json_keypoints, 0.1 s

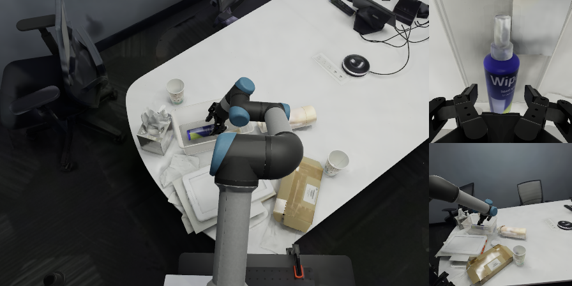R 756 178 63, -13 49 -86, -97 -25 0, 66. Camera 31 171 1310, 46 -1 -89, -1 -100 0
{"arm": {"points": [771.6, 119.8, 166.9, 797.9, 188.7, 63.0, 714.9, 167.4, 63.2]}}

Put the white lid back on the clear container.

{"arm": {"points": [768.6, 124.9, 191.5, 798.7, 190.2, 85.2, 710.1, 167.5, 85.5]}}
